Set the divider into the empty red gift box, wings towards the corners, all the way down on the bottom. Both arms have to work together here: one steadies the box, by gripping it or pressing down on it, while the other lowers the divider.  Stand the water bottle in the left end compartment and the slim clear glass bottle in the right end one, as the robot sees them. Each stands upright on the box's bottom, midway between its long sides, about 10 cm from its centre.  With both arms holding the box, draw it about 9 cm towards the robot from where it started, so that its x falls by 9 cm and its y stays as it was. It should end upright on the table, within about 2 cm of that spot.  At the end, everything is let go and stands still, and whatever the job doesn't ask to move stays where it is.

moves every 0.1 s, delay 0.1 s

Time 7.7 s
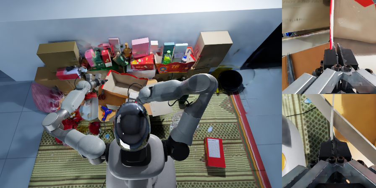C563 R469778360458591504510500599002e570653340 L413802442541567562591471471003e359725312

R499487499e488478485 Le500490504
R502493500 Le500489504
R502495500
R501494498
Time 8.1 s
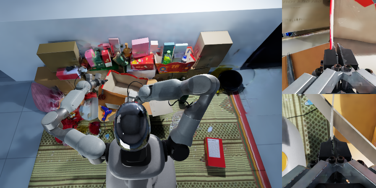C563 R469775360458591504510500599002e568648336 L413802442541567562591471471003e358724312

R500493499e493487490
R499492499e491486489
R501494500
R501497500 Le500492503
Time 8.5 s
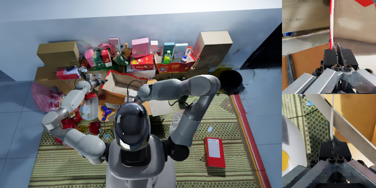C563 R469772360458591504510500599002e567645333 L413802442541567561591471471003e358723313

Le500493503
hold
hold
hold
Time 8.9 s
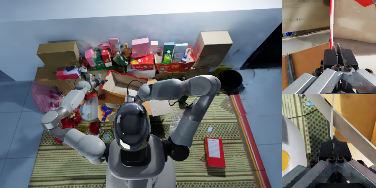C563 R469772360458591504510500599002e567645333 L413802442541567561591471471003e358722313

hold
R500500510500504500499
R499500520500508500499
R497500531500511500499
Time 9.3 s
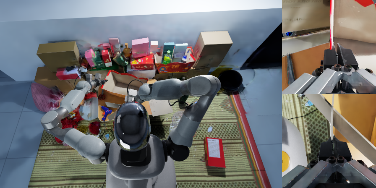C563 R469772363458591506516500599002e566645334 L413802442541567561591471471003e358722313

R497501536500513500499
R498501530501510500499
R498501530501510500499
R497501533500512500499e486501507
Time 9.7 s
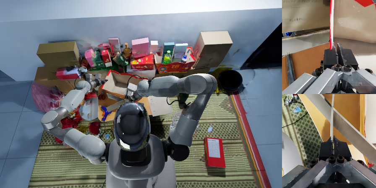C563 R468772375460591513531501595002e563646336 L413802442541567561591471471003e358722313

R497500530500510500499e487501506
R498500531501510500499
R498501535501512500499
R498501530500510500499
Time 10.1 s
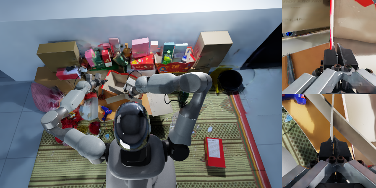C563 R467772388462591519546501589002e558647339 L413802442541567561591471471003e358722313

R497500530500510500499
R497500535500512500499
R498500530501510500499
R497501531501506500499e495513513
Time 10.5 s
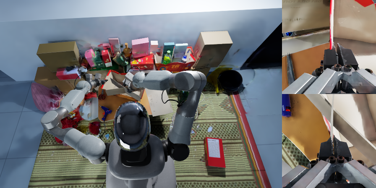C563 R465772400466591525559501581002e553650343 L413802442541567561591471471003e358722313

R496502534500504500499e495517516
R495501532501504500499
R494506531
R493514530
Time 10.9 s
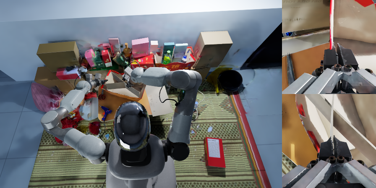C563 R463773411467591526562500578002e550655347 L413802442541567561591471471003e358722313

R496515526
R498521521e497524516
R498529517e498528518
R498528511
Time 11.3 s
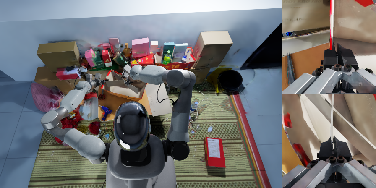C563 R462783420467591526562500578002e547663353 L413802442541567561591471471003e358722313

R498528507
R498533504
R501533500e502526512
R501532500e505528512
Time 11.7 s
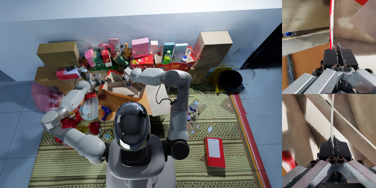C563 R462795421467591527562499578002e546673358 L413802442541567561591471471003e358722313

R499533501
R499530500
R500527500
R500523501e504524507
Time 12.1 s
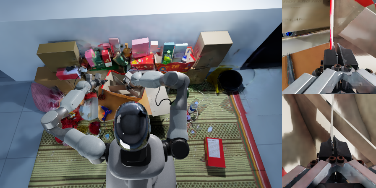C563 R461805421467590527562500578002e546680361 L413802442541567561591471471003e358722313

R501522500e507524506
R499513500
R499509502
R500509502
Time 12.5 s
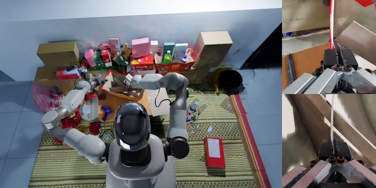C563 R462811421467591527562500578002e547687363 L413802442541567561591471471003e358722313

R500511500
R500508500e505513502
R500507501e506513502
R499506501
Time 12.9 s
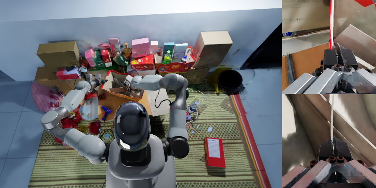C563 R462814421467591526562500578002e547690363 L413802442541567561591471471003e358722313

R500507501
R500507501
R499506501
R499504499
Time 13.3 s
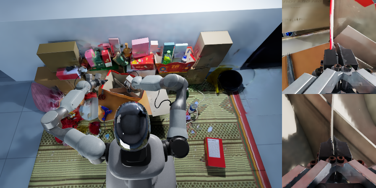C563 R462816422467590527563500578002e548692364 L413802442541567561591471471003e358722313

R499503499e503507501
R499503498e503506501
R499503498
R499503497
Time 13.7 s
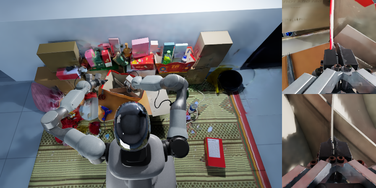C563 R462816422467590527563499578002e549693364 L413802442541567561591471471003e358722313

R499503497
R499503498
R499503498
R499503497
R499503497
R499503497
R499503497
R499503497
R499503497499499500525
R499503497499499500525
R500503498499500500521
R501500501500500500508
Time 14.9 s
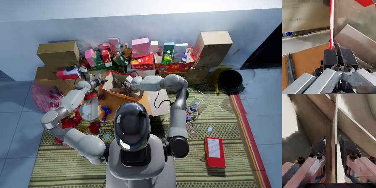C563 R461817421467591526562501578024e548694364 L413802442541567561591471471003e358722313

hold
hold
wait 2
R500490501
R500480501
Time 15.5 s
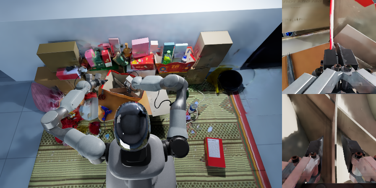C563 R462817421467591526562500578026e550692363 L413802442541567561591471471003e358722313

R505464499501501501500
R511456497502502501500
R526459493503506501535
R537465488504508501535
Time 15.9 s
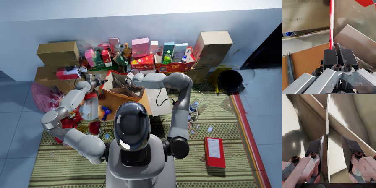C563 R467801422467590530566499575034e558683360 L413802442541567561591471471003e358722313

R544471484504508501526
R544471484504508502509
R544472484504508502500
R545472484504509502500e537475468
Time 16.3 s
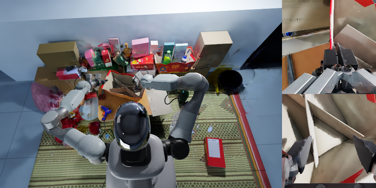C563 R486789418470586540575496566059e575674350 L413802442541567561591471471003e358722313

R544472484503509502500e535477466
R546471485504508501500
R543473487504508501500
R539475487504508501500
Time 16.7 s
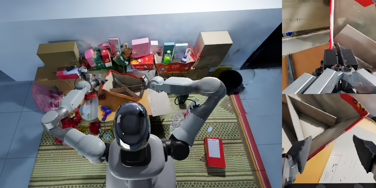C563 R505778414474583549583494556059e589668338 L413802442541567561591471471003e358722313

R528481489503506501500
R519487491502504501500
R509494495
R503498497
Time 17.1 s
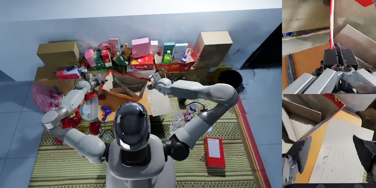C563 R513772412476581553586493550059e598666329 L413802442541567561591471471003e358722313

hold
hold
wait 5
R503503503500501501500e502503500
R510510511501504504500e507510500
